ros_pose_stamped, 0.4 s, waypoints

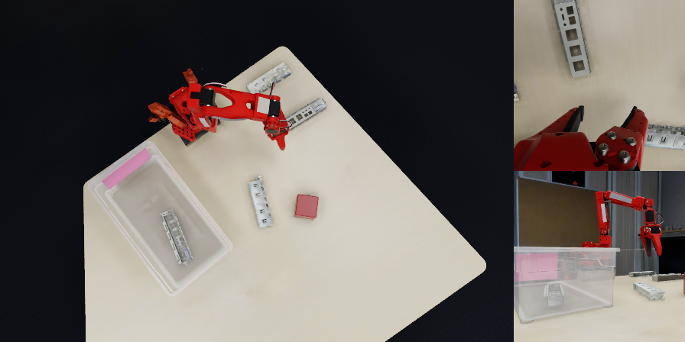R 128 137 94, 3 3 -100, 98 -22 2, 45. Camera 378 -87 1436, -15 10 -98, 56 83 0
pose: {position: {x: 0.1276, y: 0.1366, z: 0.0942}, orientation: {x: -0.780, y: -0.626, z: -0.022, w: 0.003}}
gripper: {position: 0.0453}

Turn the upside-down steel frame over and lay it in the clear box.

pose: {position: {x: 0.1039, y: 0.1736, z: 0.0531}, orientation: {x: -0.717, y: -0.697, z: -0.004, w: 0.000}}
gripper: {position: 0.0465}
